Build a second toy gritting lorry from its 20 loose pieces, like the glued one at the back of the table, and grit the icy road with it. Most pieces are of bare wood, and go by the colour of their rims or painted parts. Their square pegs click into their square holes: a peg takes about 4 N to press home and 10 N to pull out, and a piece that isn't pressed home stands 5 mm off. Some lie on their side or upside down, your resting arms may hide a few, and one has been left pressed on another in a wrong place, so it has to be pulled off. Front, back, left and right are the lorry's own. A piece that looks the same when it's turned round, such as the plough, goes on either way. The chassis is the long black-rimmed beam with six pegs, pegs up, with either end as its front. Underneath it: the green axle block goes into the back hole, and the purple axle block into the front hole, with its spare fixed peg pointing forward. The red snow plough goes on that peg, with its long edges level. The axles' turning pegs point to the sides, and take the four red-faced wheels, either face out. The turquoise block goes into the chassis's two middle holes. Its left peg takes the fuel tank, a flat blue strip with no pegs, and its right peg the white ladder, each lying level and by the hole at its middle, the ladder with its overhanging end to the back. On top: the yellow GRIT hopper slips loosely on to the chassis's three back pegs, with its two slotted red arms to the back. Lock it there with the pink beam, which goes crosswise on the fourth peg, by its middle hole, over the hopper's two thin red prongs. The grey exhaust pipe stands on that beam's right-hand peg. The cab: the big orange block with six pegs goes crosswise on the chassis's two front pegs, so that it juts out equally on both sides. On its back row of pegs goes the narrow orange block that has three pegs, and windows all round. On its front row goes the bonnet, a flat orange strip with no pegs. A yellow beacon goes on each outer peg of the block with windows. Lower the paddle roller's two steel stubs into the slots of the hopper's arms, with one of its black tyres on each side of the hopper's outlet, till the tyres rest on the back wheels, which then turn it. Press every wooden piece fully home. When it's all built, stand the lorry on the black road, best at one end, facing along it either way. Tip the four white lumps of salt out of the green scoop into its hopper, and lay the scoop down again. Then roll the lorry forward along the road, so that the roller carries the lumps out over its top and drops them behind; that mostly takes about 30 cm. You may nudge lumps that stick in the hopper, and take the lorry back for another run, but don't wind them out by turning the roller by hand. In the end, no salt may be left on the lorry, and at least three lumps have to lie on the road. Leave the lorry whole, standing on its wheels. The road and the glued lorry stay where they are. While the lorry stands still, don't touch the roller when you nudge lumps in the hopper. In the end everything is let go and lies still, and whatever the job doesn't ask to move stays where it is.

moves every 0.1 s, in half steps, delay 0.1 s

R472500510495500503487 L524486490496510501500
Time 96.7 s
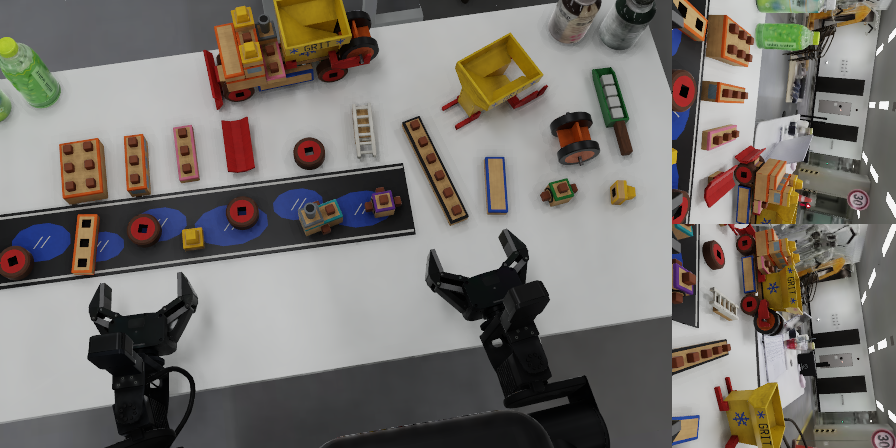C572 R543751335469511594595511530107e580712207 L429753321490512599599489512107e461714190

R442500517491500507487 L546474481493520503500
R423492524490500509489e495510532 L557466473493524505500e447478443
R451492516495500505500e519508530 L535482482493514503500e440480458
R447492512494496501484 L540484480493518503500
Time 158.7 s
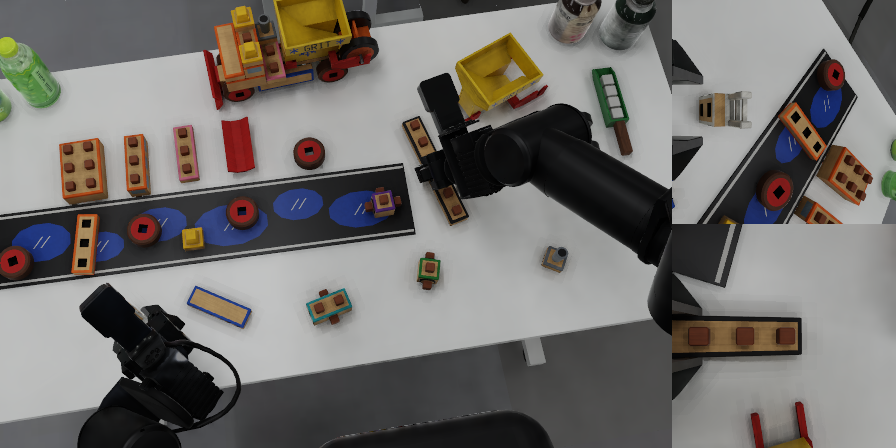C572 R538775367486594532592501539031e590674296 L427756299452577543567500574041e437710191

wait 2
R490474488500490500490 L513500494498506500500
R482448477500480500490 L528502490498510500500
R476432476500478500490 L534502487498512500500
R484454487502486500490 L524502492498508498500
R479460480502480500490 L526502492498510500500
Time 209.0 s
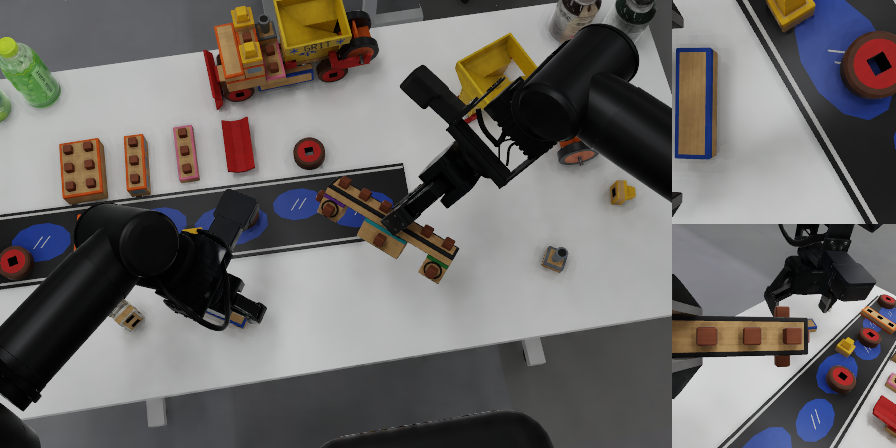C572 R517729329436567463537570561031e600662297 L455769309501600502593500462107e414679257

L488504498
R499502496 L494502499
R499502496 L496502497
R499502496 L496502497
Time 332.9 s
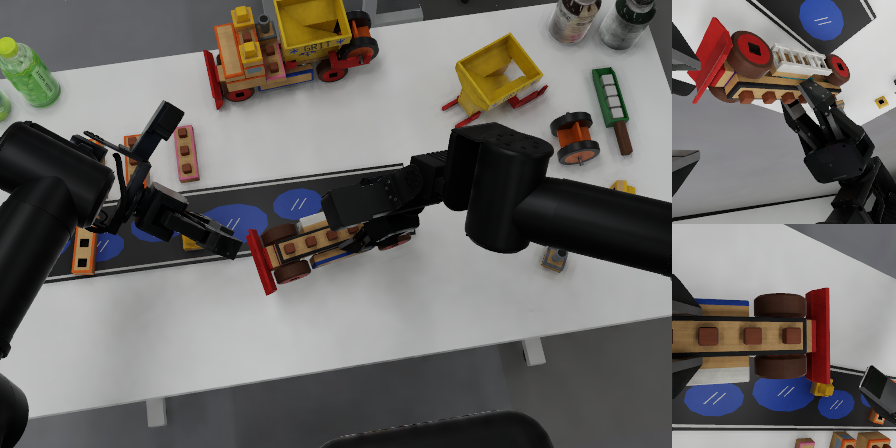C572 R499749333450586494469489594031e596672294 L466731321583547471530417453061e414668265

R469526556494518485490
R473526556492518485490
R473522550494516487490
R482514534495510493490
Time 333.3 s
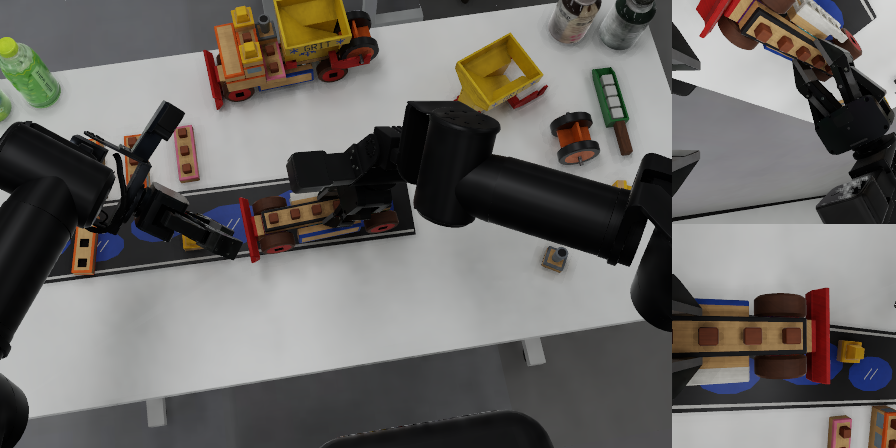C572 R494755344459591495480496598031e581673297 L466731321583547471530417453061e414668265

R486516522497506495490
R491520521499506494490
R489520516499504496490
R490518511497504495490
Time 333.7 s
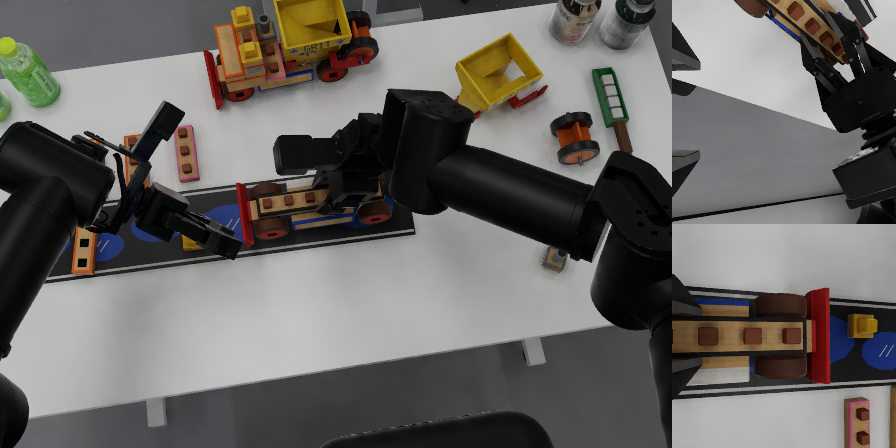C572 R492758348461592495484498599031e573674298 L466731321583547471529417453061e414668265

R494516509
R493512505
R497512504
R498514500
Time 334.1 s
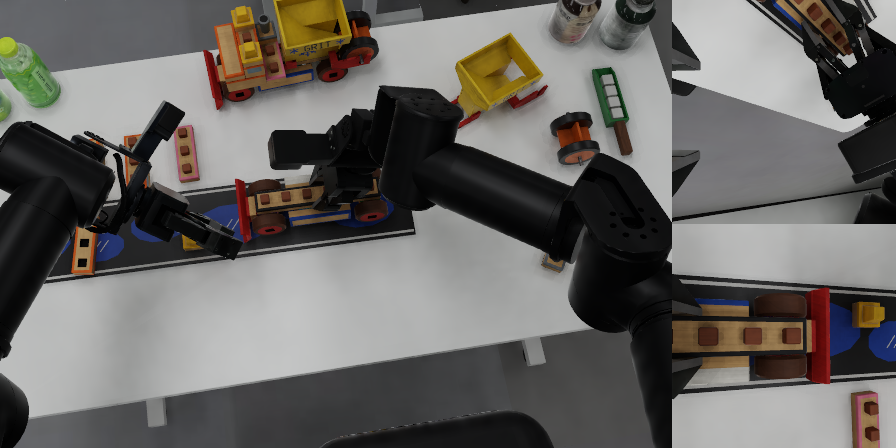C572 R492761350463593495486500599031e567674297 L466731321583547471529417453061e414668265

R498516498
R497512495
R496506497
R496502497
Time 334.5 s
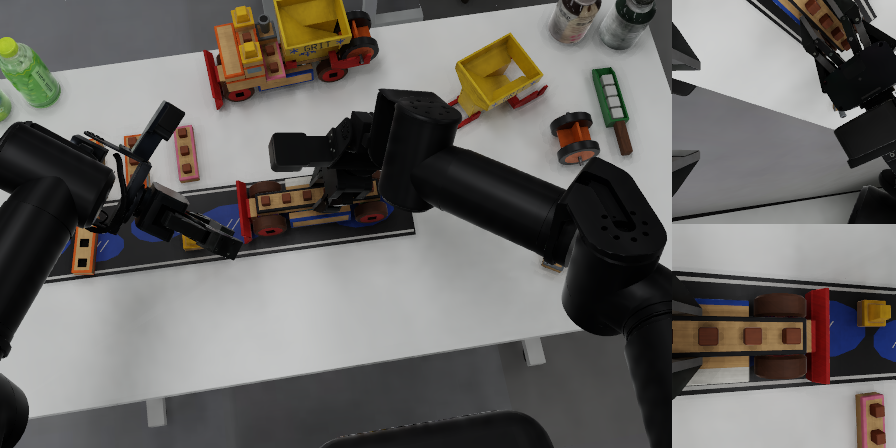C572 R491763350463593495486500599031e566675297 L466731321583547471529417453061e414668265

hold
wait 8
R502502498500502500514
R500502500500502500511
R504496501498500500509
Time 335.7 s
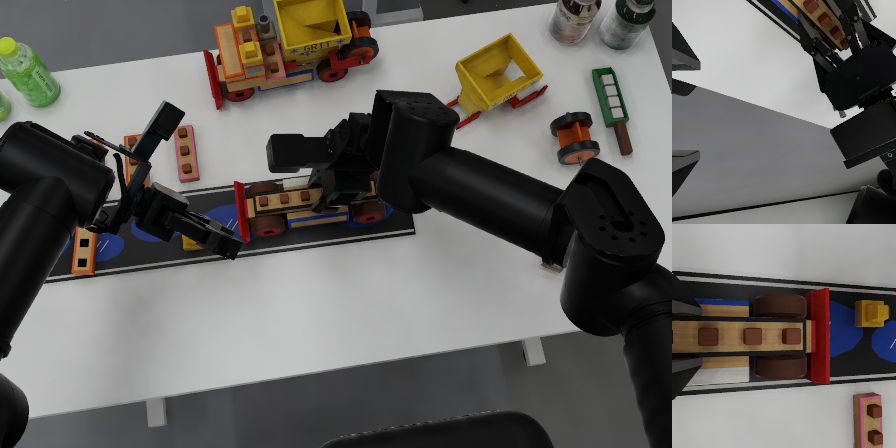C572 R491763349463593495486500599035e566675297 L466731321583547471529417453061e414668265

R505488505
R518456511502504500500
R534430516502508500500
R553420535505522505490
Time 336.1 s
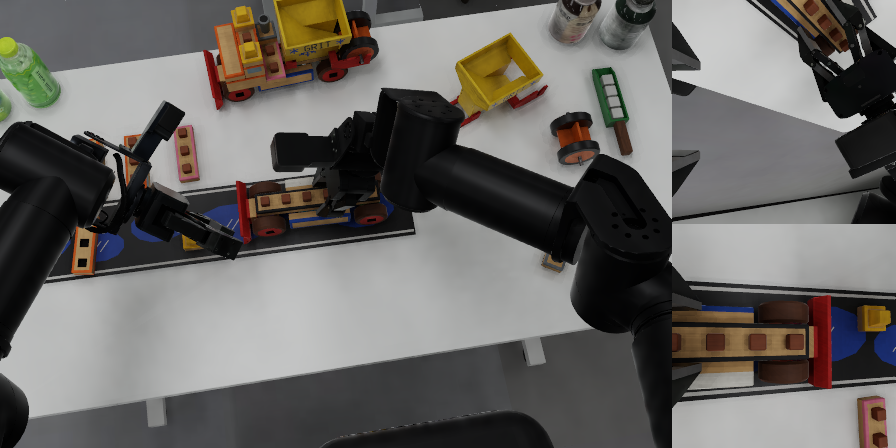C572 R495758349464593494488501599040e572674298 L466731321583547471529417453061e414668265

R565426547505534507490
R571454546503536505489
R564474543505534505494
R544488528503524505500
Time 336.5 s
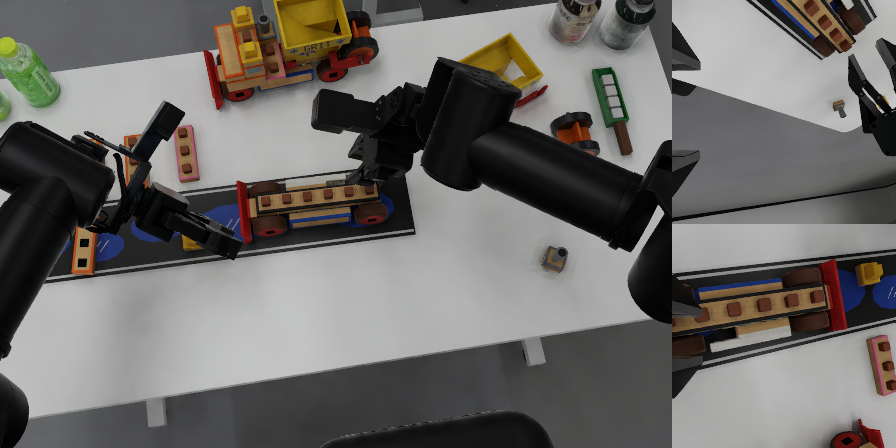C572 R508749358461592507512498599028e585671298 L466731321583547471529417453061e414668265

R548492528501524504500
R555490533501530504500
R552494531502526502500
R548492528501526504500
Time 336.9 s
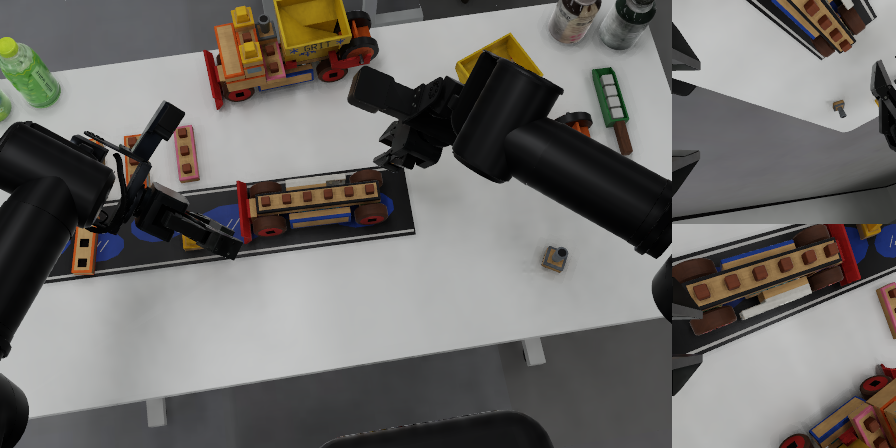C572 R518748363461591514530498595027e591672296 L466731321583547471529417453061e414668265

R555492533503530505500
R550492530502526502500
R548492526501526504494
R557490534503530505494e519518483
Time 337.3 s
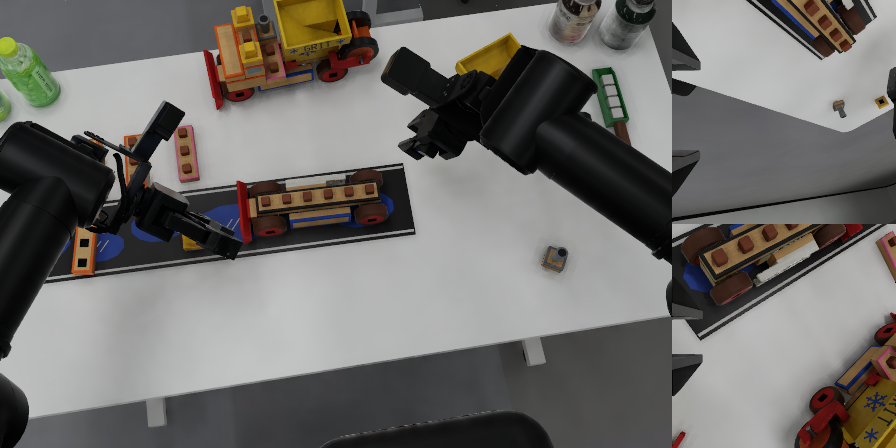C572 R527747369462590522547498588026e595674294 L466731321583547471529417453061e414668265

R554494529502526502500
R546494528501526504500
R557492534501530504500
R552494529501526504500
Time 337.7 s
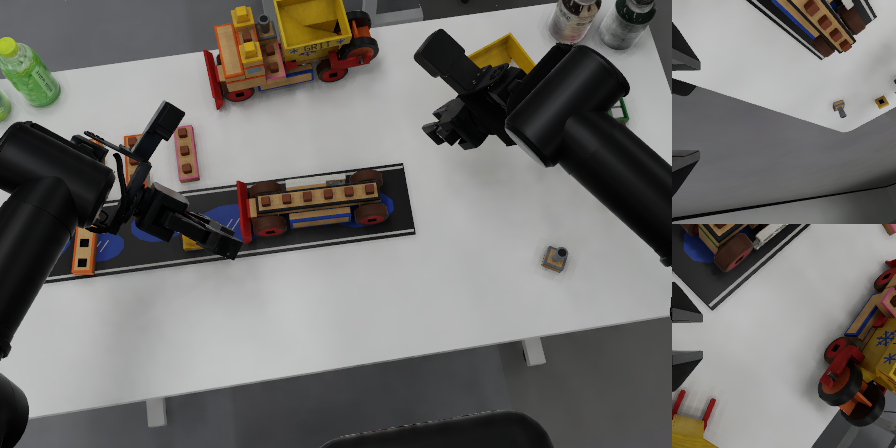C572 R538747375465589530563498577022e598677292 L466731321583547471529417453061e414668265

R552494529501526504500
R552494529501526504500
R554492529502526502500
R532494517502514500500
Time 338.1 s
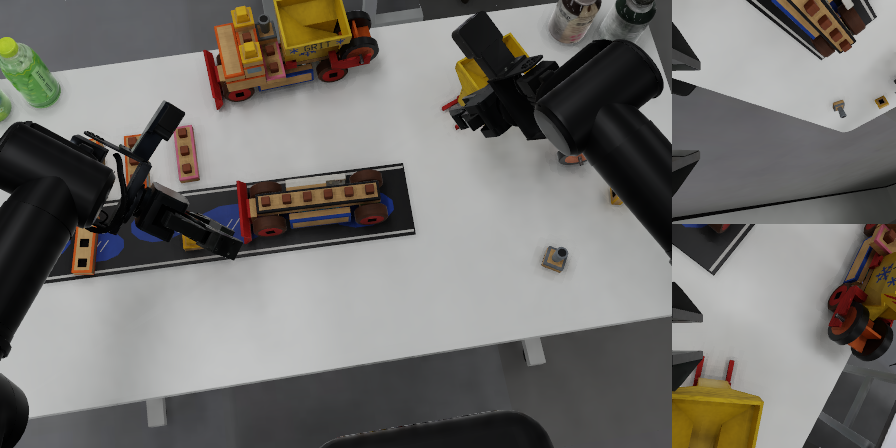C572 R547746379469588536574499567022e599678290 L466731321583547471529417453061e414668265

R524494514502512502495
R526494514502514502495
R528494515502514502500
R522496512502510502500
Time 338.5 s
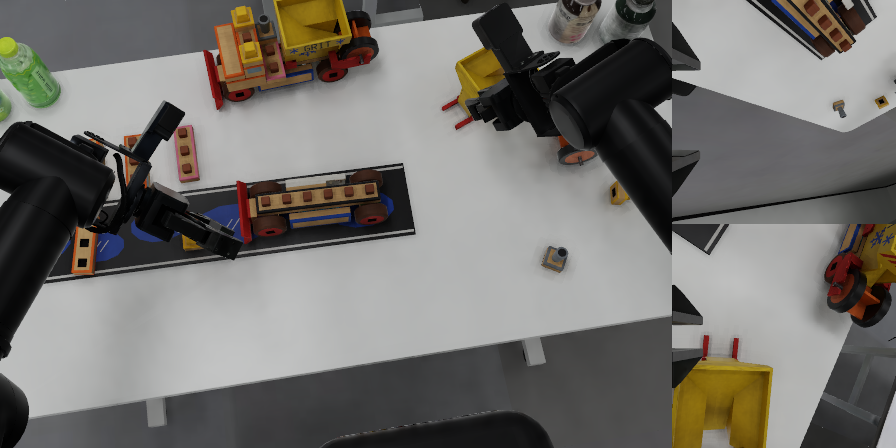C572 R552746382471587540580499560018e600679289 L466731321583547471529417453061e414668265

R518496511500508500500
R518494511500508500500
R514492512502508500500
R514490512502508502500
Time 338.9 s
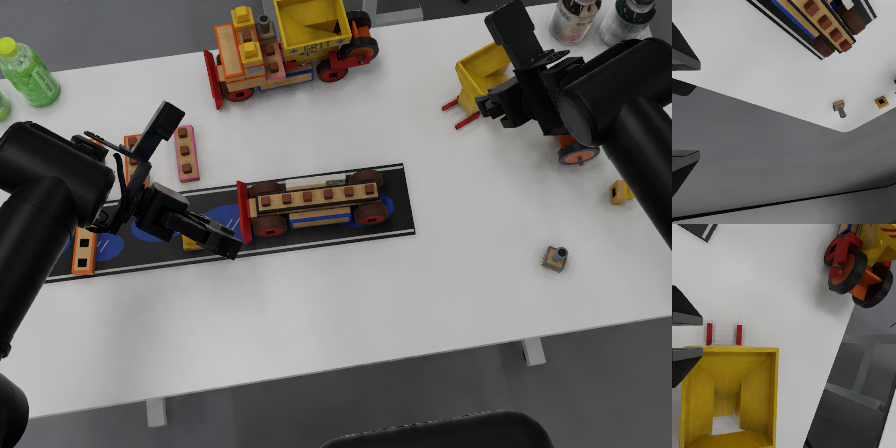C572 R556746384474587542584499555018e600679289 L466731321583547471529417453061e414668265

R513494508502508502500
R509496506
R502496502
R499494504
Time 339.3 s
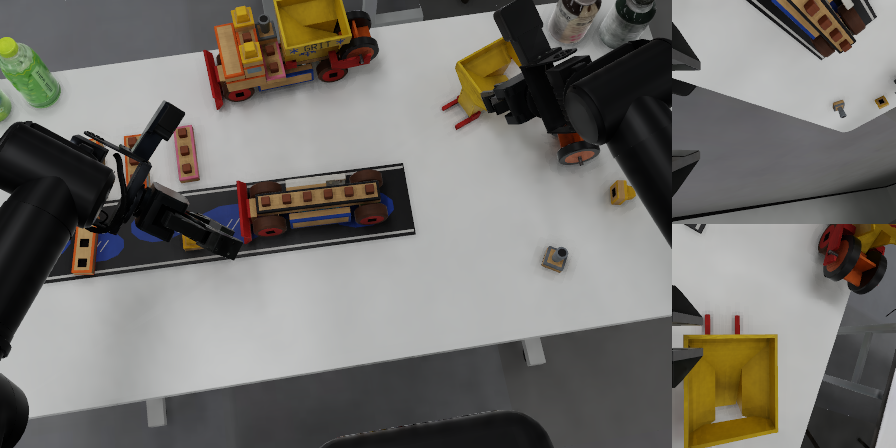C572 R557746384474587543586500552018e600679289 L466731321583547471529417453061e414668265

R499494504
R499494504
R501494504
R502494502
R500496502
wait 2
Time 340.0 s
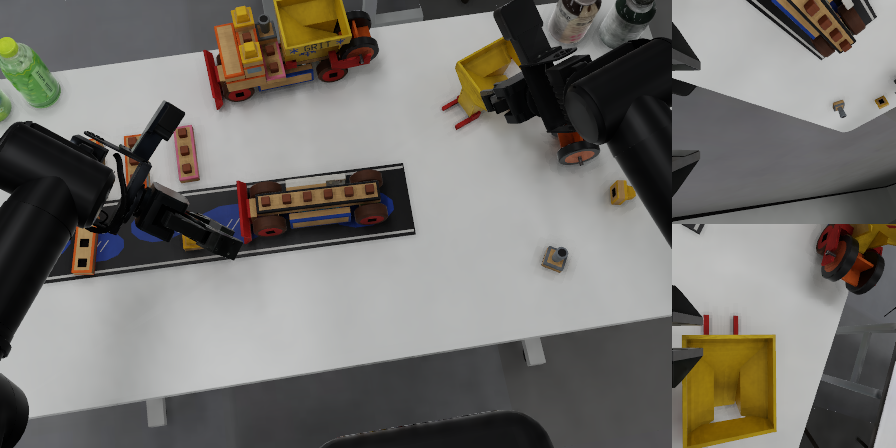C572 R557745385474587543586500552018e600679289 L466731321583547471529417453061e414668265

hold
R496514510
R493526515
R488530512498498500500
R490524511
R495514507
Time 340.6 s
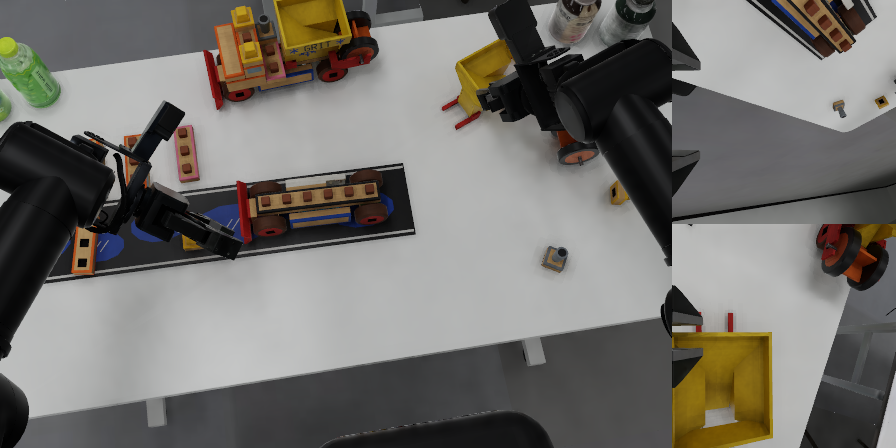C572 R556750388474587543586500552018e596679291 L466731321583547471529417453061e414668265

R495512503
R495514505
R493516505
R495514505
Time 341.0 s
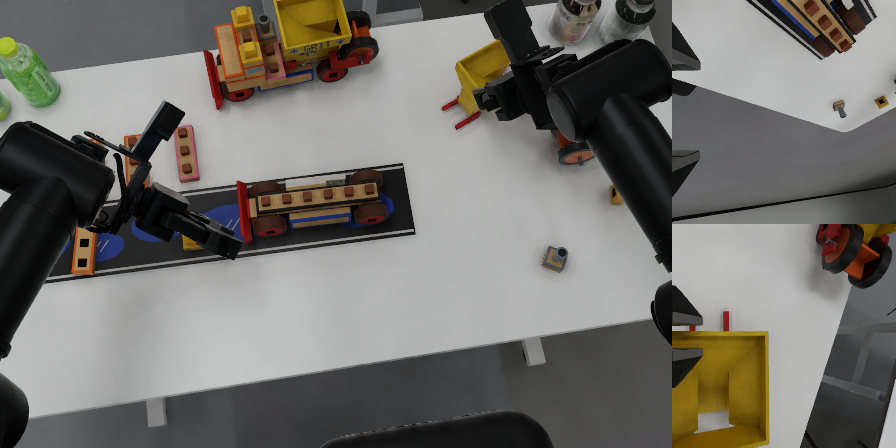C572 R555752389474587543586500552018e594679292 L466731321583547471529417453061e414668265

R495512503
R495510503
R496510501
R496506501500498500482
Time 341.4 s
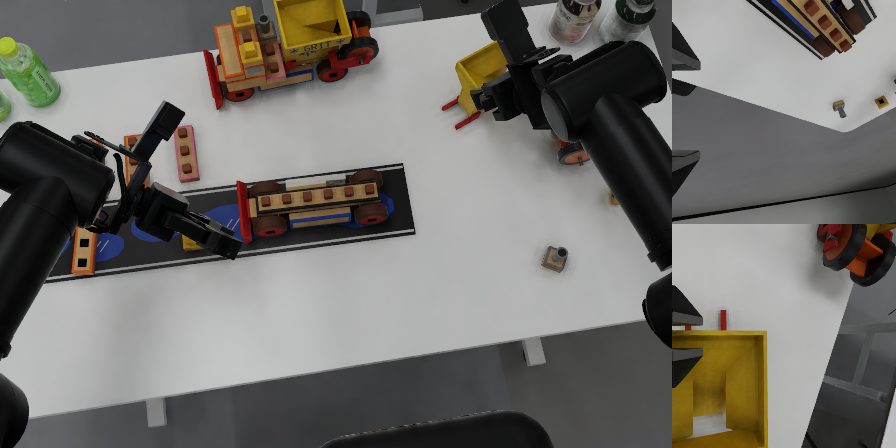C572 R555754390474587543586500552018e592679292 L466731321583547471529417453061e414668265

R498502500500498500482
R498500500500498500491
R498502500500500500492
R498502500500500500492
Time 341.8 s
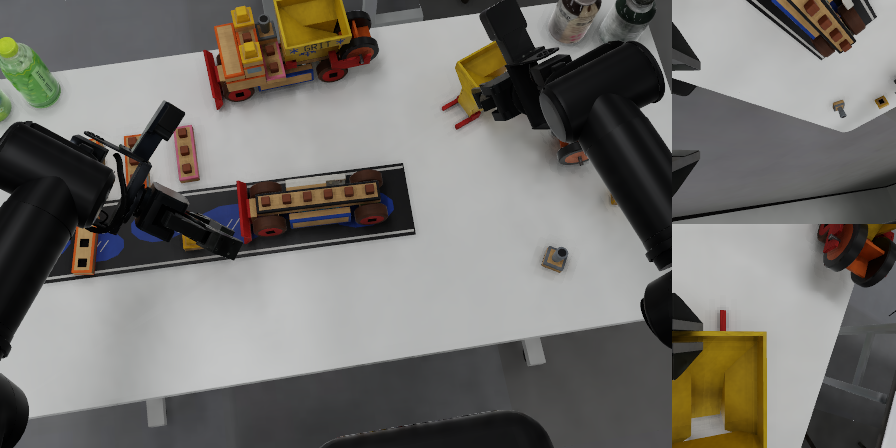C572 R555754390474587543585500552009e591679293 L466731321583547471529417453061e414668265

R498502500500500500492
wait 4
R500500498500500500514
R500500498500500500509
R500500498500500500507
hold
hold
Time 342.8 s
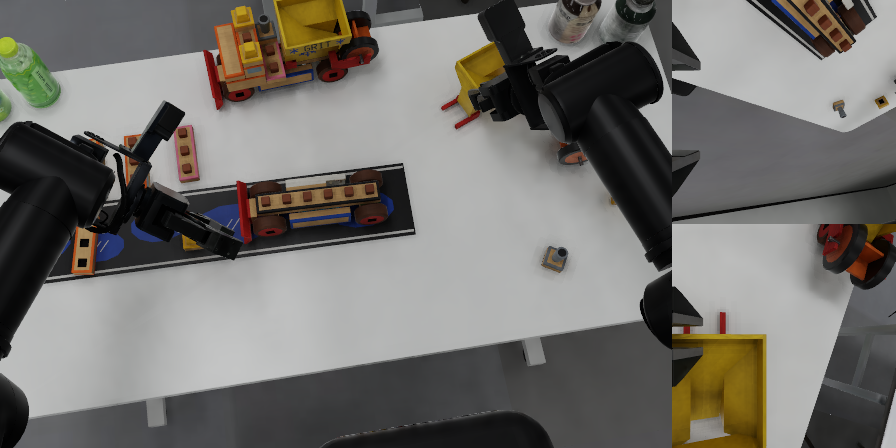C572 R554754390474587543585500552016e593679292 L466731321583547471529417453061e414668265

hold
R513462482
R525424461
R520440479
R507482495
R498504498
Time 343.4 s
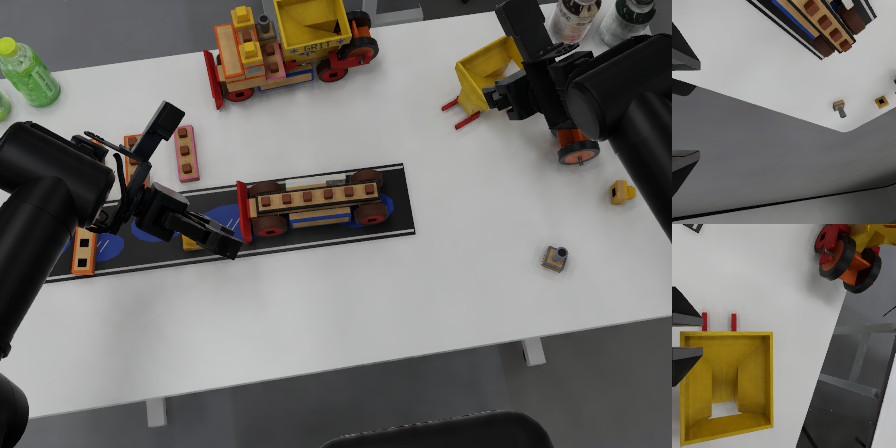C572 R557745385474587543585500552016e600679289 L466731321583547471529417453061e414668265

hold
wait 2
R493516507
R488528512
R484530510
